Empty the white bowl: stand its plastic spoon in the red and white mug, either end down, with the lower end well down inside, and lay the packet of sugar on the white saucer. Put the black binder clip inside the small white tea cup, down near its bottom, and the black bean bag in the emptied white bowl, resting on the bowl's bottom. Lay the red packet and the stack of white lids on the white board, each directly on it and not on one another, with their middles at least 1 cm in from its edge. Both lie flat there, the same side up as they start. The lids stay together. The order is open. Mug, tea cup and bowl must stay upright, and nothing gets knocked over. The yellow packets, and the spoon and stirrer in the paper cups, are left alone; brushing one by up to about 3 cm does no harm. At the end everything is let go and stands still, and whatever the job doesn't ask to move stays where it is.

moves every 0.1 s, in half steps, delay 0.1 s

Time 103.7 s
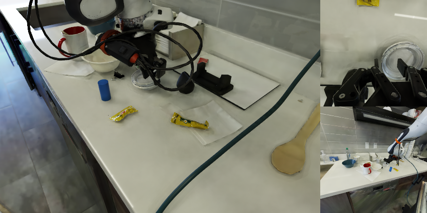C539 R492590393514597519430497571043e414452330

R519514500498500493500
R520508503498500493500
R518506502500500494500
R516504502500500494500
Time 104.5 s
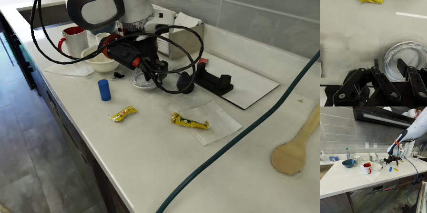C539 R494592393517597518430499571043e415453332

hold
hold
hold
hold
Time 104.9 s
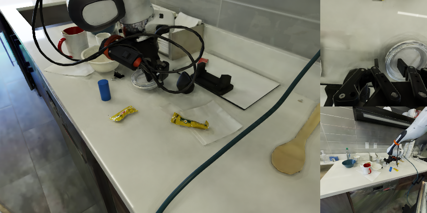C539 R494592393518597518429500571043e415454333

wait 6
R499498496
R499498496
R499498496
hold
hold
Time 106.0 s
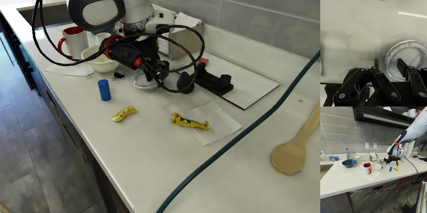C539 R495592393518597518429500571043e415454333

R496500499
R496500499
R496500499502502501460
R496500499502502501460
R496500499502502501462
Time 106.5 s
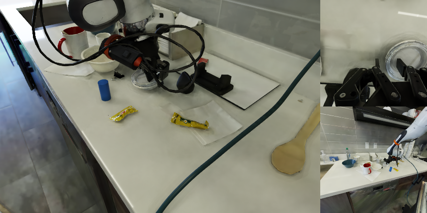C539 R495592393518597518429500571029e415454333

R496500499502502501472
R498500499502502501481
R498502499500502500490
R498504499500500500490
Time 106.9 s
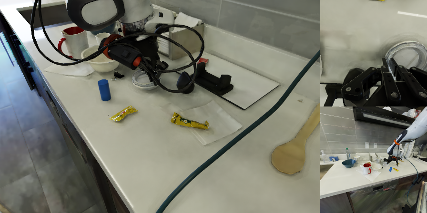C539 R494592393518597518429500571010e415453332

R499504502500500500490
hold
hold
hold
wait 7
